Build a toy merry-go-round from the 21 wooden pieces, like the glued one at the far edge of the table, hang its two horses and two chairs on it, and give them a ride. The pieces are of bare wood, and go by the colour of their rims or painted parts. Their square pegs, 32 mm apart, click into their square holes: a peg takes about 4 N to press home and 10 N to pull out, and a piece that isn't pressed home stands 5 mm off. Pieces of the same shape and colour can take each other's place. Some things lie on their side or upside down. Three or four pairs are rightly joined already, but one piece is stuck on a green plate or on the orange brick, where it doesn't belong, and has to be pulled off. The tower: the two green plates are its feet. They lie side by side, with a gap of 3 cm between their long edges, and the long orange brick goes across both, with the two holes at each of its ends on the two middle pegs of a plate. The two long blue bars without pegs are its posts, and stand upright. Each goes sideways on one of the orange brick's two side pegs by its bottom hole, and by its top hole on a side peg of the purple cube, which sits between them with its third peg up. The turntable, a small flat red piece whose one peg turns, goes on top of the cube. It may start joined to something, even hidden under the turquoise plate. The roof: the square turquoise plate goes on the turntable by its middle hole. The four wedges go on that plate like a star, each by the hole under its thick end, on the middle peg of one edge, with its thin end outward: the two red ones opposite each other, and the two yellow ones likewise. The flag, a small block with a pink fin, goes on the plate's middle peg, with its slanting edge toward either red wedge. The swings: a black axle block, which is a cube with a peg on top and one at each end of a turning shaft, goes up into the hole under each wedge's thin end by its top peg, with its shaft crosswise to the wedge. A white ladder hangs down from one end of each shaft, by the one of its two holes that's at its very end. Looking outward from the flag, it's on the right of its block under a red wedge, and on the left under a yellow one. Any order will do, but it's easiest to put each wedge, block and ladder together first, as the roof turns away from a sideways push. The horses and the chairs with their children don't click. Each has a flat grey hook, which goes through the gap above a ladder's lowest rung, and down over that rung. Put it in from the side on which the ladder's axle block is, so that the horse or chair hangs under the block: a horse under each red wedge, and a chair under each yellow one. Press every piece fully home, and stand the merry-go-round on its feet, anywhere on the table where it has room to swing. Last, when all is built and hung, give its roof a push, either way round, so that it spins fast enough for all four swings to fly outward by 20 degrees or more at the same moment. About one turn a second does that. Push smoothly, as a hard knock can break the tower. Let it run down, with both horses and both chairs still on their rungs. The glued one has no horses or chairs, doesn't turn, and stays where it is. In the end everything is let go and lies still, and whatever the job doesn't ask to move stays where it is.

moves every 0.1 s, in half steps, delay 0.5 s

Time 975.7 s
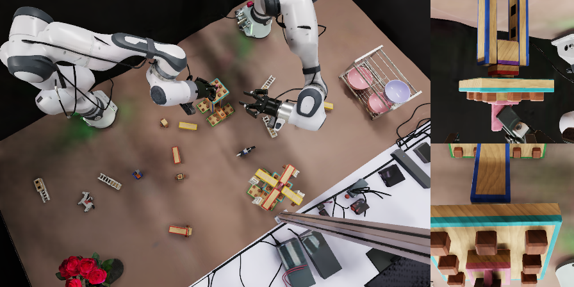C577 R496769379556571543439501579006e360666364 L525765366412524542457499410049e566698439

R500532500
R500516500
R500500500
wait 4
R500500500501500502494
hold
R500500500500500500517
R500500500500500500517
R500500500500500500517
R499500498500500500507
hold
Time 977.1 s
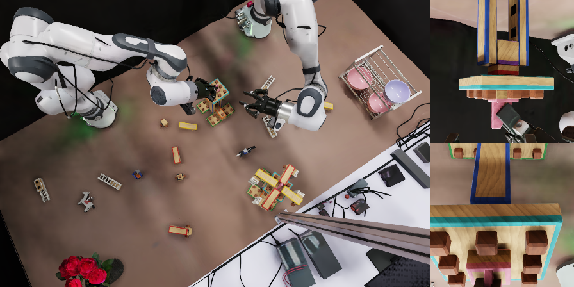C577 R497769379557571543439501579006e361666363 L525765366412524542457499410049e566698439

hold
hold
hold
hold
hold
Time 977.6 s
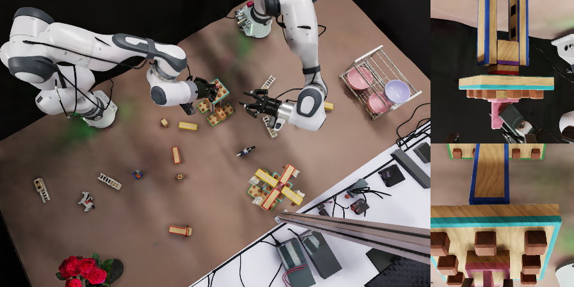C577 R496769380556571543439501579022e361666363 L525765366412524542457499410049e566698439

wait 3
R489486492
R480474483
R468460476
R458448470
R445452467
R438458466
R425480466
R416498466
R410516467
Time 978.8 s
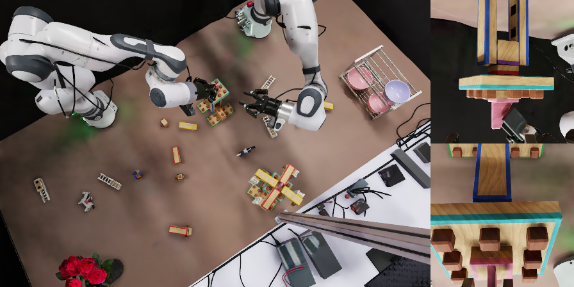C577 R496767378556570544438500578022e359665365 L525765366412524542457499410049e566698439

R411526469
R411532470499502494540
R415534473499502494540
R419536476499502494540
R422536479501502493540
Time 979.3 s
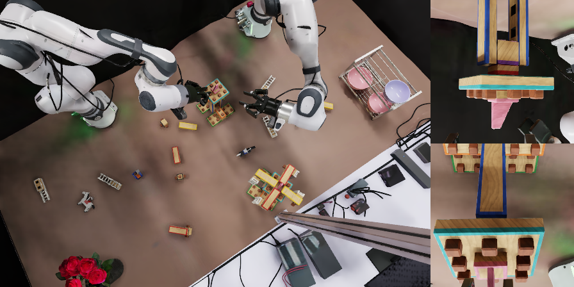C577 R486764372554572544438500578022e350664373 L525765366412524542457499410049e566698439

R425536479501502493538
R426536481501502493525
R426536481501502493513
R426536481500502491500
R426536481500502491500
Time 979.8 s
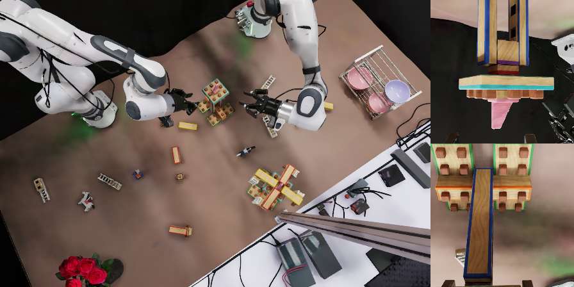C577 R471773366553573543438499578056e344664378 L525765366412524542457499410049e566698439

R428536480500502491500
R428536480500502491500
R429536479500504491500
R431536479500504491500
R432538476500504491500
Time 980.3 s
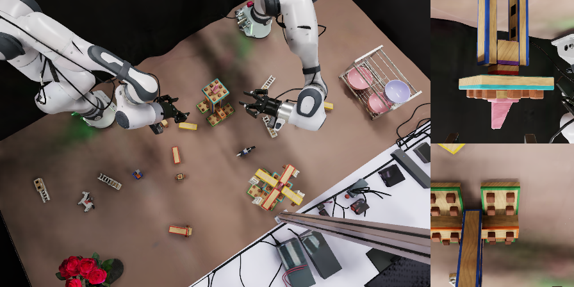C577 R457784362553573544438498578087e342664379 L525765366412524542457499410049e566698439

R432538476500504491500
R433540473500504491500
R433542473500504491500
R436546474500504491500
R436550474501504493500
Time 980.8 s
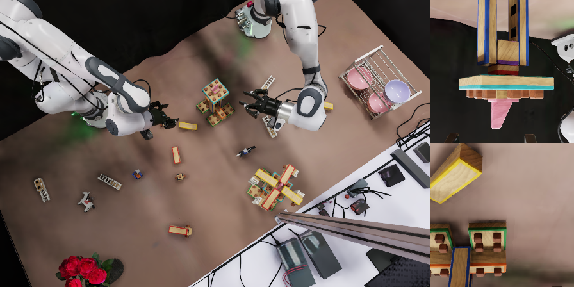C577 R443795358553573544438497578087e341664379 L525765366412524542457499410049e566698439

R439552477501504493500
R460540482502504495500
R466538486504504494500
R473534487504502494500
R473534487502502495500
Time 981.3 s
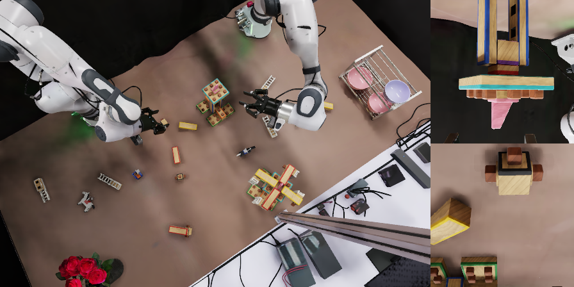C577 R429803354553573543438499578087e341664377 L525765366412524542457499410049e566698439

R479530488502502495500
R479528490
R482524491
R483522493
R483522493
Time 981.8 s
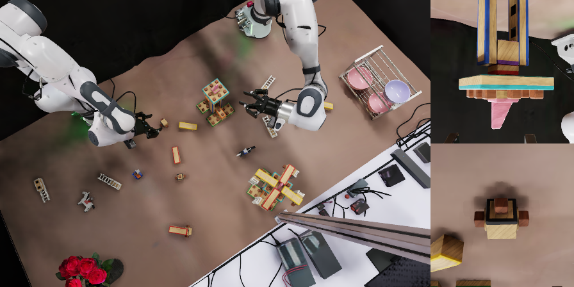C577 R420810351554572543438499579087e344663372 L525765366412524542457499410049e566698439

R486518494
R486518494
R485520492
R486518494
R488516495
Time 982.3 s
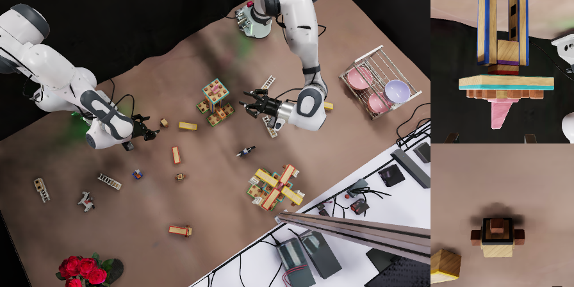C577 R417813350555572544438499579087e346663367 L525765366412524542457499410049e566698439

R491514496
R494512496
R494512496
R496510496
R497508499
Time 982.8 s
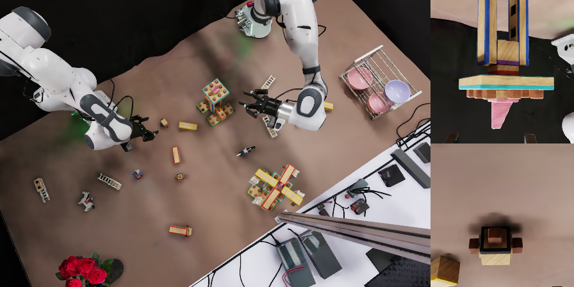C577 R415815349555571544438499579087e347663365 L525765366412524542457499410049e566698439

R502506499
R504502498
R505500497
R505498497
R505498497
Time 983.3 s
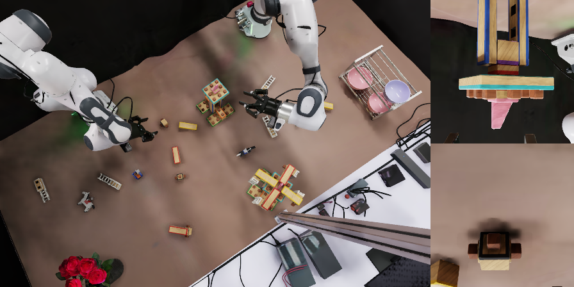C577 R414816349555571544438500579087e348663363 L525765366412524542457499410049e566698439

R505498497
R504498500
hold
hold
hold
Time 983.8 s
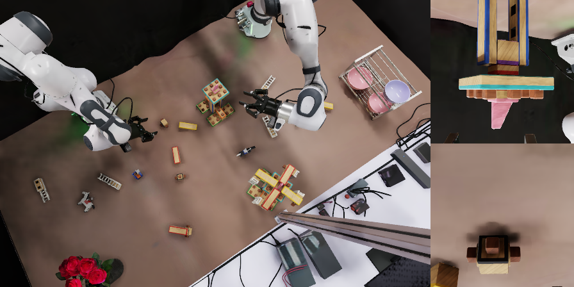C577 R414817349556570544439500579087e349664362 L525765366412524542457499410049e566698439

hold
hold
hold
R505508506
R513518512499502503500
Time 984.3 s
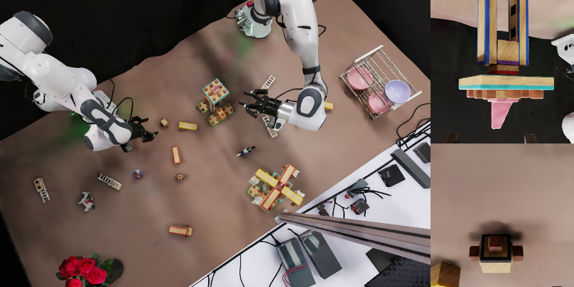C577 R414817348556571543439500579087e349664362 L525765366412524542457499410049e566698439

R521534521
R526548530498498505500
R532560533498496505500
R534562532500496504500
R529552526502496504500
R526546521
R523540515
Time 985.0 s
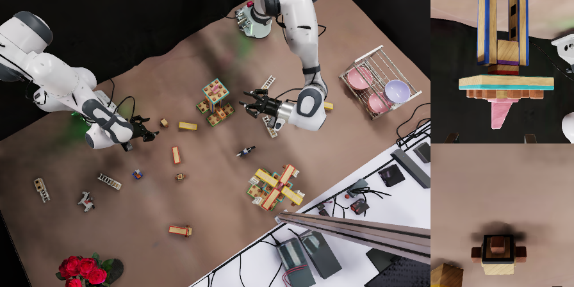C577 R416818349557572541441501580087e350664360 L525765366412524542457499410049e566698439

R522534513
R517526512
R514522511
R512520510
R513520509
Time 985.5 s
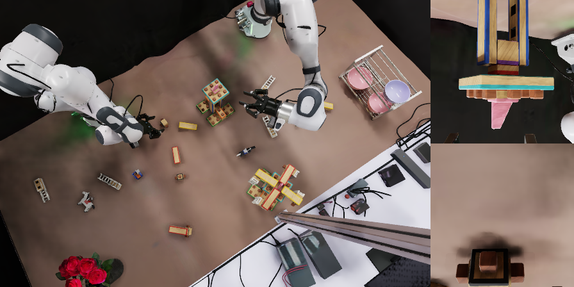C577 R421826354554573541440500580087e359667351 L525765366412524542457499410049e566698439

R512520510
R512518510
R511516508
R508514507
R506512504
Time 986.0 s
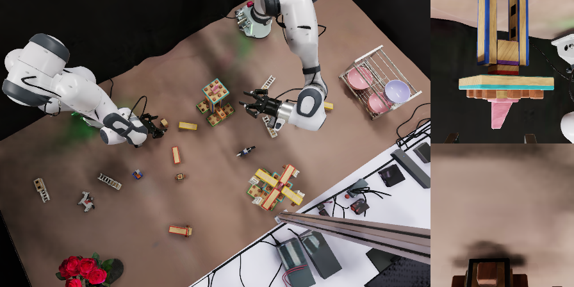C577 R423830356554573541440499580087e364670345 L525765366412524542457499410049e566698439

R504508503
R503506501
R503506501
R503506501
R503506501
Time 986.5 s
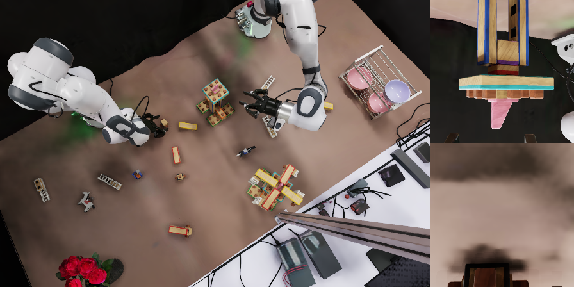C577 R425832357554573541440499580087e367671343 L525765366412524542457499410049e566698439

R501504502
hold
hold
hold
hold
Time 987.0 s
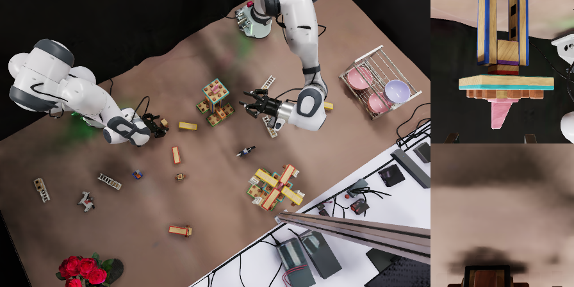C577 R425832358554573541439500580087e367672342 L525765366412524542457499410049e566698439

R500498496
hold
hold
hold
hold
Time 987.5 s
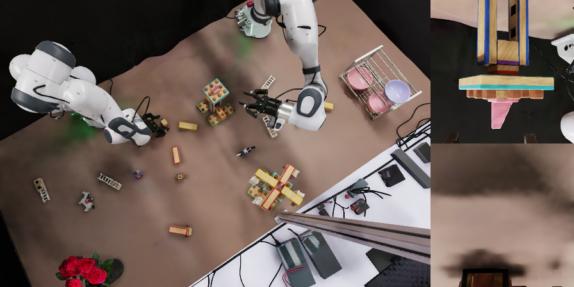C577 R425833358554573542439500579087e368673341 L525765366412524542457499410049e566698439

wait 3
R499498503500498500460
R499498503500498500460
R498498501500498500460
R498498501500500500460
R500498500500500500460
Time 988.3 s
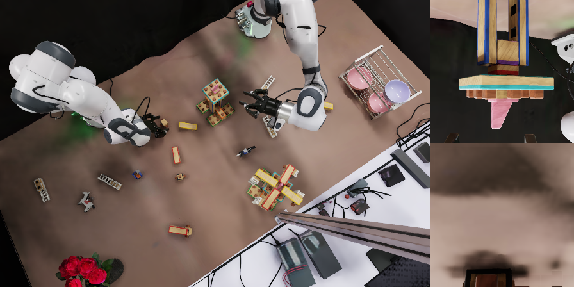C577 R425833357554573541439500580087e368673341 L525765366412524542457499410049e566698439

R500498500500500500460
R500498500500500500460
R500498500
R500498500
R500498500
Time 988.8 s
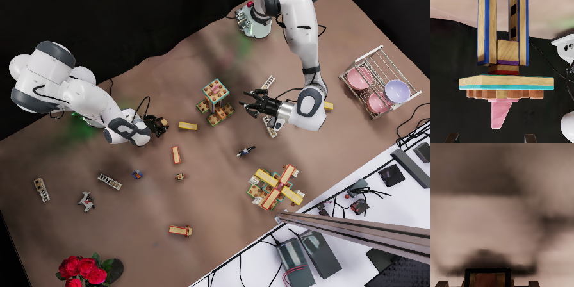C577 R425833358554573542439500579058e368672341 L525765366412524542457499410049e566698439

R500498500
R500498500
R500498500
R500498500
R500498500
R500480500
R500462500
R499442498497498504490
R496424497494498505490
R496414491486496512490
R494412487479496515490
R502408477470494521490
R512406470467492523490
R525418456465492524490
